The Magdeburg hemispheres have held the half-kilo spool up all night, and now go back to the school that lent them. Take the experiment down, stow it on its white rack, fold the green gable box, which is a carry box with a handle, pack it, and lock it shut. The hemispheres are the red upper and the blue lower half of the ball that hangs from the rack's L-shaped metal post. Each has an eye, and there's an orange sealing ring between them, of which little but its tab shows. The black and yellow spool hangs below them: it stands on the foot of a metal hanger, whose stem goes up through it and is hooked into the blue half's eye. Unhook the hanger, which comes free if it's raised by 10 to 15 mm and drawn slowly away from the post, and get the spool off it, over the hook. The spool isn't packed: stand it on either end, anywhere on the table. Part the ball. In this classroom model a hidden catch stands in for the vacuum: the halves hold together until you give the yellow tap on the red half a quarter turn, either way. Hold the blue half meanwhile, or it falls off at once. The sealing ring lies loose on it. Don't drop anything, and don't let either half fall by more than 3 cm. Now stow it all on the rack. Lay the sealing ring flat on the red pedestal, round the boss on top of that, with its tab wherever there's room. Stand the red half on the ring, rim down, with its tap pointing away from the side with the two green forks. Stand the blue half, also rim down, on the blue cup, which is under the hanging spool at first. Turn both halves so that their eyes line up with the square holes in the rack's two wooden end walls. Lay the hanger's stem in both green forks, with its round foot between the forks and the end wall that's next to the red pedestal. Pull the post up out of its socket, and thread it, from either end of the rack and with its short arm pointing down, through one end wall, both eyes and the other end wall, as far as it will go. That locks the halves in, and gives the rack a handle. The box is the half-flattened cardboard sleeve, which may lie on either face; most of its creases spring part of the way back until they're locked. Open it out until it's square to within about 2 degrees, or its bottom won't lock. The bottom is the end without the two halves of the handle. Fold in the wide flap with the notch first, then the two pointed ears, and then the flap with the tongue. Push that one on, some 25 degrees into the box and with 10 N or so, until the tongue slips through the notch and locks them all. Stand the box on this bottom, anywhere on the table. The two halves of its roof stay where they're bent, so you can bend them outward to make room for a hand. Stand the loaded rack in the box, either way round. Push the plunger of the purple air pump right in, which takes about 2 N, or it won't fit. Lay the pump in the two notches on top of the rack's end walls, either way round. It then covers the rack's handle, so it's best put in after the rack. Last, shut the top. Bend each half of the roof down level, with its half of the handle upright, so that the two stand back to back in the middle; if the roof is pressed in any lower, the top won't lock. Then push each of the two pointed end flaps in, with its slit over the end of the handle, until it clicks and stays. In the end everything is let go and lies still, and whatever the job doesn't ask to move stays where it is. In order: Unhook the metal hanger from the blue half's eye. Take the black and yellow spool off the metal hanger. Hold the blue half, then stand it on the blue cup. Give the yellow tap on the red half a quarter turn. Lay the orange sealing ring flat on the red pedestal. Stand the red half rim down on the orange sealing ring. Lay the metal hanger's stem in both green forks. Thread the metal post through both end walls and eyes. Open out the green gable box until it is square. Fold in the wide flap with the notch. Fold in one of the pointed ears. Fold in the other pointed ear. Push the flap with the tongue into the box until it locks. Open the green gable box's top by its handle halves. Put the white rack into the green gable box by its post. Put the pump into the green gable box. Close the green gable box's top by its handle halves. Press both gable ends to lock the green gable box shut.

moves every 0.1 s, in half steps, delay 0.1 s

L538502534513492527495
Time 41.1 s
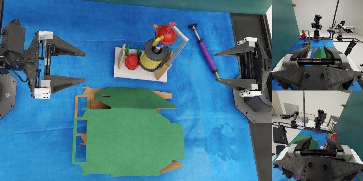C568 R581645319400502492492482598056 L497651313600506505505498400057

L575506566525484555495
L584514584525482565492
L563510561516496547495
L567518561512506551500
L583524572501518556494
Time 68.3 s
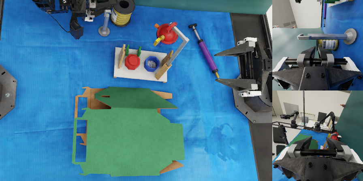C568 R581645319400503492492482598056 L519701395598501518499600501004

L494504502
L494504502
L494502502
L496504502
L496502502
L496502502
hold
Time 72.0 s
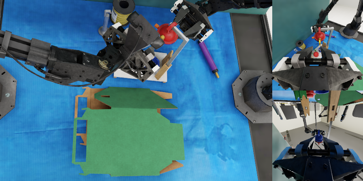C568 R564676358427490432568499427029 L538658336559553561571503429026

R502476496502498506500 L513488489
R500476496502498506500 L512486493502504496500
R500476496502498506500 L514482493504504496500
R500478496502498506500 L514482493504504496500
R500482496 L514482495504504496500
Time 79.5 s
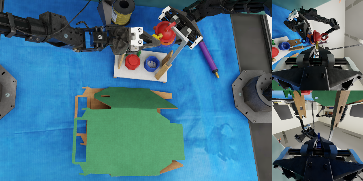C568 R555677349432489428573500431006 L546662340599507513510403476006

L500510506467504470495
L500510506465504470495
L502508504479502481495
L504502504493500490495
L502504506
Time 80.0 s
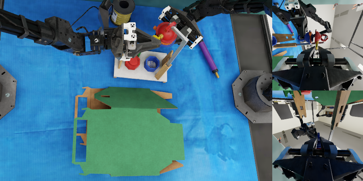C568 R555676349432489428572500431006 L547661339599491509492401494006

L502506506
L502508506
L502506506
L502506506
L502506506
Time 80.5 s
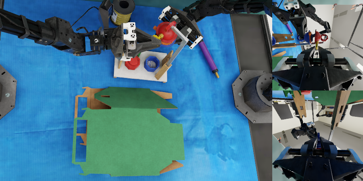C568 R555676349432489428572500431006 L547661339599490509491401495006

L502506506
L502504504
L500504504
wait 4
R498506502
R496514506500500502494
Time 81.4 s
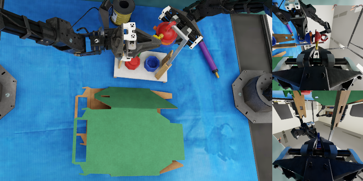C568 R555677349432489428572500431006 L547661340599490510491401495006

R494520506
R494520506
R494520506
R496520504
R498512502
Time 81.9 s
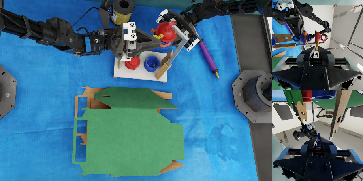C568 R555682350431488428572499431006 L547661340599490510491401495006

R500504500
hold
R500498502
R487496521502508500494
R474496541502514502494
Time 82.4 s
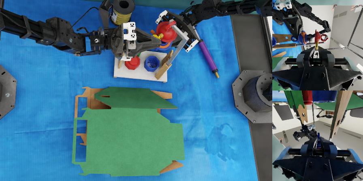C568 R555683350431488429572500430006 L547661340599490510491401495006

R467496550502518502494
R467494552502518502494
R474492547500510504494 L500498500498498500521
R478490545498504506494 L502500498498500500521
R490490538494494508494 L498500496500500500515
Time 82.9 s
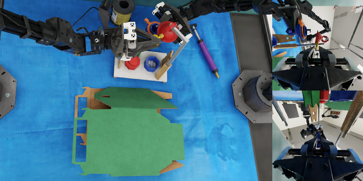C568 R549683360425486436565502424006 L547662341599492512492400496024

R500488532492488510494 L498500490
R505492516494488508494 L481500471500502500500
R504494504496494504494 L464504454
L466492460496498510500
L475480473491494518500
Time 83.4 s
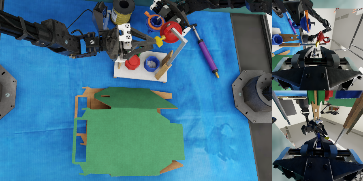C568 R549682363429480433569501427006 L542665339599496514496400498026

L489466513478484531500
R498496500 L500458540470476543500
L505456552460472548500
L503460556453470552500
L501468556447472553500
